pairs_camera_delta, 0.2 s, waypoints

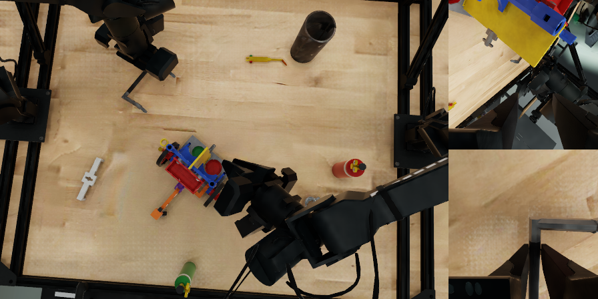R -184 -190 743, 6 32 95, 82 52 -23, 10. L 16 26 585, -64 -57 51, -65 5 -76, 26. Camera 756, 0 -12 -99

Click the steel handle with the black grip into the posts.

R: position x=+21 y=+7 z=-8 rotation rx=-3.9 ry=-2.3 rz=-9.4 grip=-10 | L: position x=+3 y=-23 z=+5 rotation rx=-5.9 ry=-2.4 rz=+7.9 grip=-1
